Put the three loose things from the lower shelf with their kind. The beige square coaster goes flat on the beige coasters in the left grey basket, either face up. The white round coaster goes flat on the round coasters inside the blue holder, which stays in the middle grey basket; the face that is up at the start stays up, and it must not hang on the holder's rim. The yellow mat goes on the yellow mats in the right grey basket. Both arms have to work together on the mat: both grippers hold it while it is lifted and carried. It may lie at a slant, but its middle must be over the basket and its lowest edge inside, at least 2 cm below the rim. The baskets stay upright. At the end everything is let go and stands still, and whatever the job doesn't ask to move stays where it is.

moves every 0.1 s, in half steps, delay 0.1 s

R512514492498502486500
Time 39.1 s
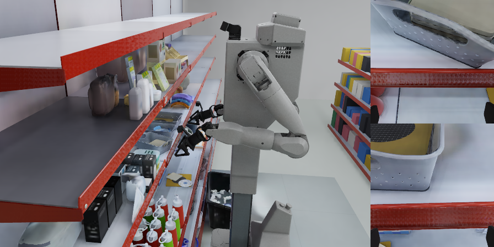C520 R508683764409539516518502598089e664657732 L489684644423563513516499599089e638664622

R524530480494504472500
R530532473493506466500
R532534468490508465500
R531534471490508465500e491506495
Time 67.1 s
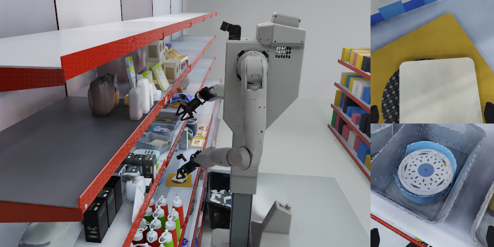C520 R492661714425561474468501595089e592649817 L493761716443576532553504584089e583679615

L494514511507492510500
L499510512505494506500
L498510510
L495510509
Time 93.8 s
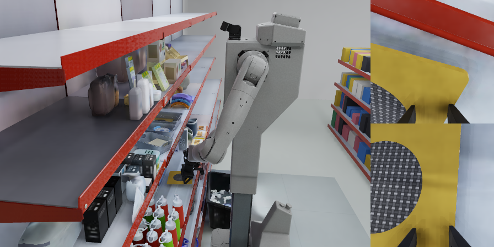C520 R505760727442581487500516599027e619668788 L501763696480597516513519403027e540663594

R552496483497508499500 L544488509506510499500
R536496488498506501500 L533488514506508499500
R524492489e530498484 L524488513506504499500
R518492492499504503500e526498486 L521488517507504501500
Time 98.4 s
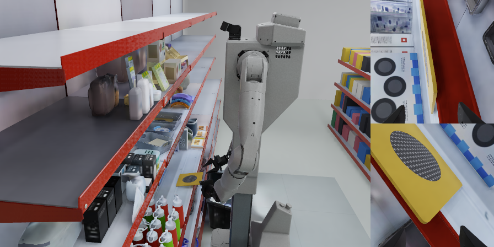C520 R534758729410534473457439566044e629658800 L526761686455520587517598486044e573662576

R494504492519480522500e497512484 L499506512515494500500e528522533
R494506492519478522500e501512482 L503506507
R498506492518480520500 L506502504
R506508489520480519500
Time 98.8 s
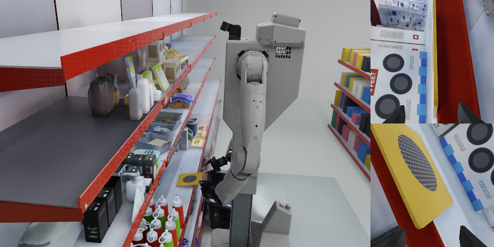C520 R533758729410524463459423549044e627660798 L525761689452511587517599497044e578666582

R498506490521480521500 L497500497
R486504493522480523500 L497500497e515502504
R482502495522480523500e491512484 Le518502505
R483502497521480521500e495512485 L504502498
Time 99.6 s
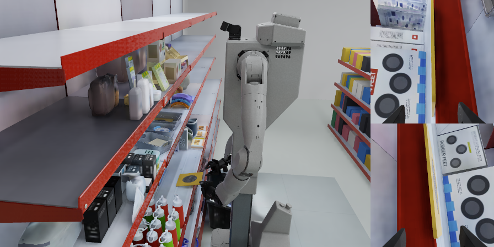C520 R535761726421513441476404512044e622662797 L526762687452511587517599497044e580666582

R478498501508492514500e493508490 Le516504506
R487502501e504506489 Le516504506
R503502492 L503502503
R515504484 L507502506
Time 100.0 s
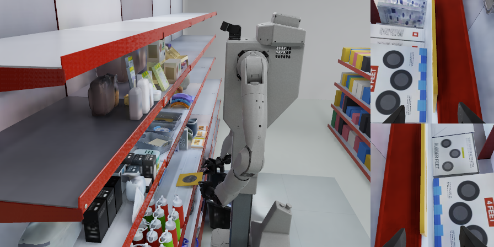C520 R530760728422509438485401505044e619663797 L525762687452511587516599496044e581667582

R508502488
R501502493 L495500498
R499500494
R500500496
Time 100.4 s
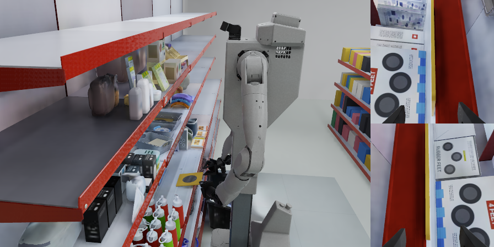C520 R532760727423509437484401505044e620663796 L525762687452511587517598497044e581667582

hold
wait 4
R486504493500498500492 L495502513500500500493
R475508485500498500492 L491504524500498500493
R474506488500498500494 L490500522
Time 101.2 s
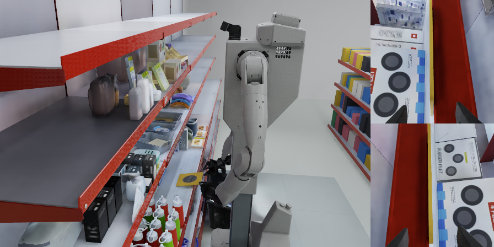C520 R532762726423510437483402505038e619664795 L525762688452512587517598496039e582667583

R473502488498498501488 L488498523501498502494
R477504493500498500492e498512481 L484500518499498503494
R479506492e501512478 L483502515
R486502493 L486498513e511508515
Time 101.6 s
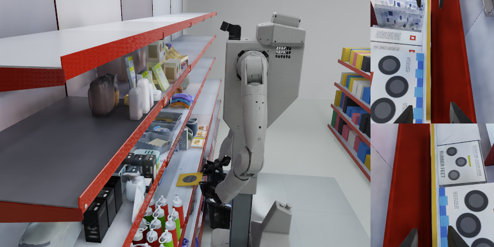C520 R526762723424510435483402505025e617666793 L525763692451512587518598497031e582669586

R501504493 L488498512500498500493e514508516
L493500514502498499493
R502502504 L508506516
L503506516
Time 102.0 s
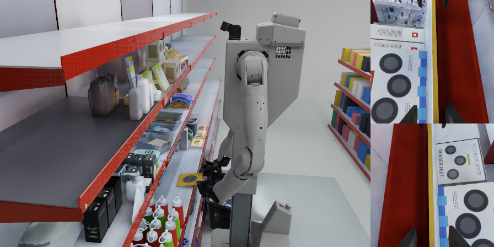C520 R525762722424509436483402506026e617667791 L521763694450511586516599497024e583670589

Re512504488 L497502512
R501502502500498500492e512504488 L499500507500500500492
R504502498500500500492 L497498503498500501492e508502503
R504500494500500500486 L496498502498500501488
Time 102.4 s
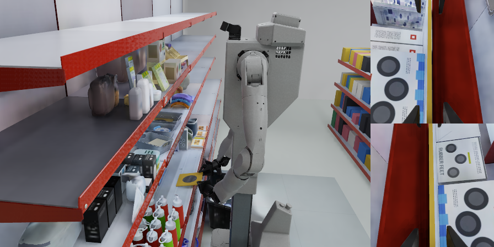C520 R525763723424510435483402505020e618667790 L522764696450512586517599496018e583671590

R497498499500500500488 L498496501502498499490
R497498503501500502491 L506498504502500499493
R499502503 L503500503
L503500503
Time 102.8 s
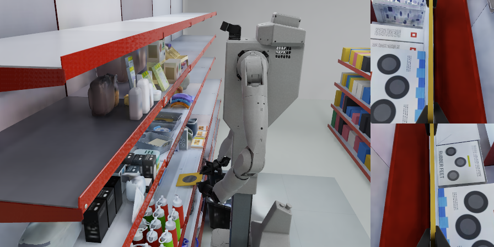C520 R526763722425509435483402505003e618667790 L520763695449511585516599497004e584671590

L503500503
L503500503
L503500503
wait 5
R514482496 L516482497
R526462490 L532464492501500502497
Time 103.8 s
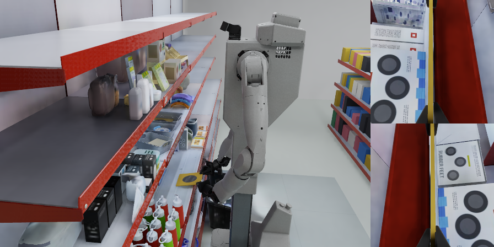C520 R526762722424510435483402505003e619666790 L521763696449512585516599496004e584670589

R538442487502498504497 L542444487503500503497
R541436488 L544438486503500503497
R529418491503498505497 L530416488504500505497
R518400492503498505497e548452546 L517400490504500505497e524460438
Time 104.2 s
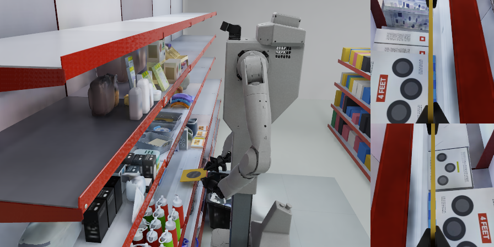C520 R533752720424510435484401504003e626661797 L528753694449511585515599496004e589666581

R506384495501498506497e543446551 L506382495503500507497e519454436
R505378497501498506497 L505376497503502507497
R507378497501498506497 L507376497503502505497
R505376496501498506497 L503374497503502507497
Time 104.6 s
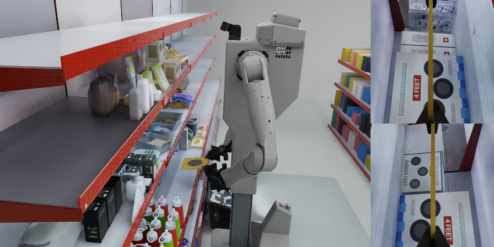C520 R534730720424507435488401503003e633650807 L529731693448508585511599497004e592657569

R503376497501498506497 L500374496503502507497
R505376496501498506497 L503374497503502507497
R503376497501498506497 L505374497503502507497
R503376497501498506497 L505374497503502505497
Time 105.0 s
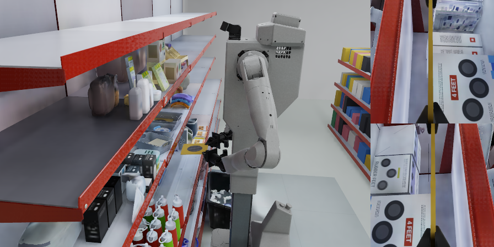C520 R534706719424504435492400502003e635639818 L528707693447506585507600498004e591648558

R503374497501498506497e503436545 L504372498503502505497
R503374497501498506497e500436544 L504372498503502507497
R505376496501498506497 L504376500503504507497e495454465
R503378497503498505497 L504378500504504505497e494456468
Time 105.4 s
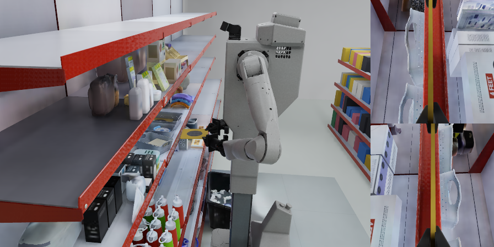C520 R533682719424502435496400502003e635627826 L528682692447503585503600498004e588639550

R479396516500500500497 L477394522504504500497
R455416536499502494497 L453414541502508495497
R444446546499502494497 L440444552501510493497
R444466546500502496497 L440464552502508495497
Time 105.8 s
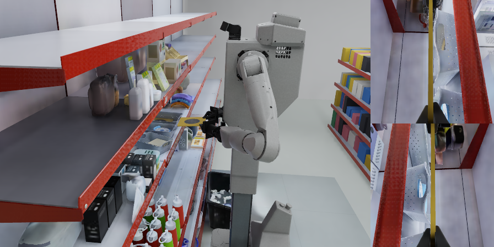C520 R528664723423504436493400503003e630615835 L522665697449505586506600498004e585637549

R448482544499502494497 L445482552501506493497
R467488528 L462486537503506497497
R467488533500502500497 L464486541502506499497
R460488543500502496497e481470515 L459488550500506496497
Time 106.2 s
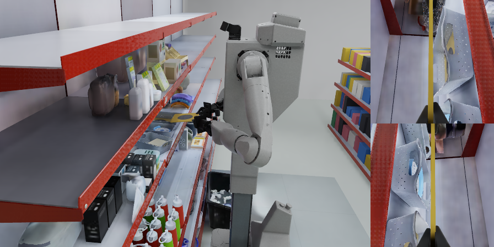C520 R519662731422506438489401504003e624608839 L512662705451507587510599497004e579647557

R456486549500502496497 L453484557502506495497
R460486551501502497497 L457484559503506497497
R463494554500502496497 L460490562502506495497
R464492552498502496497 L463490559502504495497
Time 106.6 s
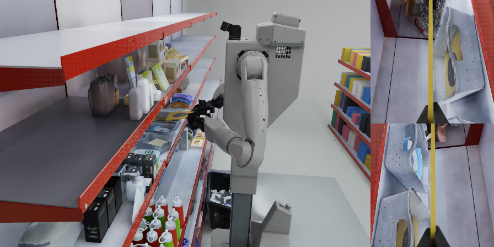C520 R511661741421510440485401505003e620602842 L504661715454510588514599496004e573655566

R467490548 L466486555503504497497
R473490541501502497497 L469488547503504497497
R475490536 L473488541
R478490528 L478486534502504499497
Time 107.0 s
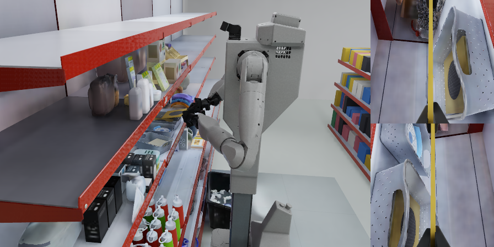C520 R505660751420512441482402506003e615595845 L497661724455512589517598495004e567662577

R481492522500500500497 L484490527
R485492516 L486492522501504497497e489514525
R489492514 L489492518e493512523
R490492511500500500497 L490492518
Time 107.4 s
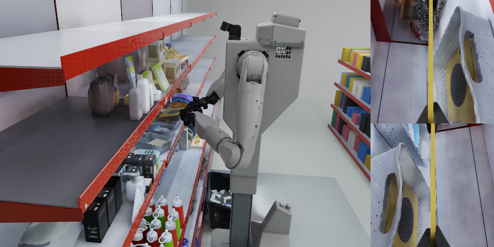C520 R502660755419512442481402507003e613592846 L494660729457513589518598494004e564665582

R490492511 L492492517
R490492511 L491492515504502498497
R490490511 L490492516
R492492506 L492492512
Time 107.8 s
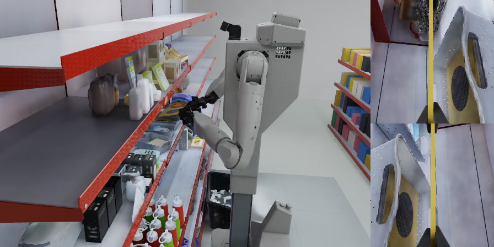C520 R500660758419512442480402507003e612590846 L493660732457513589519598494004e563666585

R495492503 L496492506
R497492499 L499492503
R497492499 L499492503
R497492499 L499494503
R497492497 L499492503
R497494499 L501494502
